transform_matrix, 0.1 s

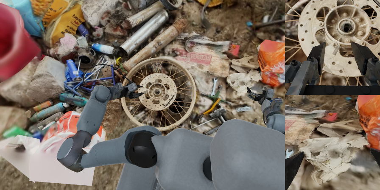R 535 -331 200, 79 20 -58, 26 -96 2, 101. L 326 319 173, 46 -64 -62, -79 -61 4, 41. Camera -14 217 1431, 24 7 -97, 29 -96 0
right matrix: 0.559 0.265 0.786 0.535 0.169 -0.964 0.205 -0.331 0.812 0.018 -0.584 0.200; gripper: 0.101
left matrix: 0.404 -0.788 0.464 0.326 -0.468 -0.614 -0.636 0.319 0.786 0.040 -0.617 0.173; gripper: 0.041

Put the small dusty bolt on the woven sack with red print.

left matrix: 0.288 -0.895 0.341 0.333 -0.563 -0.446 -0.696 0.321 0.775 0.008 -0.632 0.163; gripper: 0.034
